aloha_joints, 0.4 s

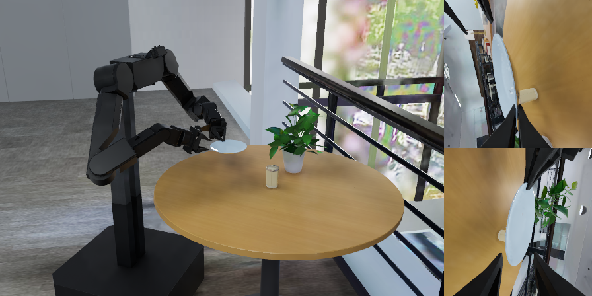R joints -13 37 34 -130 45 46 4, 345 -64 184, 59 71 -39, 26 28 92, 36. L joints 15 -39 -39 124 -48 -39 -3, 359 70 161, 59 -70 -40, -26 31 -92, 3. Camera 999 -1660 797, -33 88 -34, 94 35 0
[0.265, -0.676, -0.685, 2.167, -0.834, -0.686, -0.047, 0.03, -0.225, 0.645, 0.585, -2.264, 0.790, 0.799, 0.069, 0.36]

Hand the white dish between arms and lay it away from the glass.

[0.087, -0.826, -0.668, 2.174, -0.879, -0.541, -0.022, 0.00, -0.104, 0.649, 0.464, -2.255, 0.685, 0.726, 0.111, 0.45]
